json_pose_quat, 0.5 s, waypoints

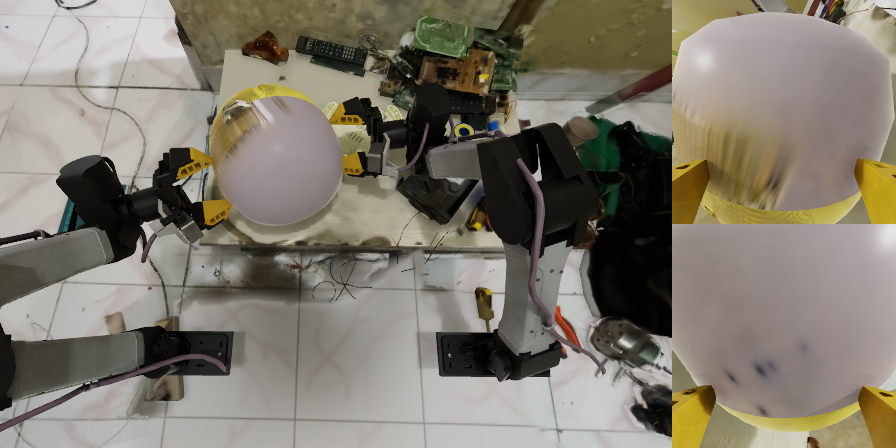R 406 -5 113, -16 99 -1, 42 8 90, 94. L 304 215 142, 37 -93 -10, -42 -7 -90, 94. Camera 91 -4 644, 27 0 -96, 0 -100 0
{"right": {"position": [0.406, -0.005, 0.113], "rotation": [0.211, -0.099, -0.703, -0.672], "gripper": 0.094}, "left": {"position": [0.304, 0.215, 0.142], "rotation": [0.019, 0.292, -0.681, 0.671], "gripper": 0.094}}

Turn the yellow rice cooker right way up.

{"right": {"position": [0.408, 0.029, 0.129], "rotation": [0.334, -0.154, -0.687, -0.627]}, "left": {"position": [0.347, 0.214, 0.155], "rotation": [0.100, 0.383, -0.666, 0.632]}}
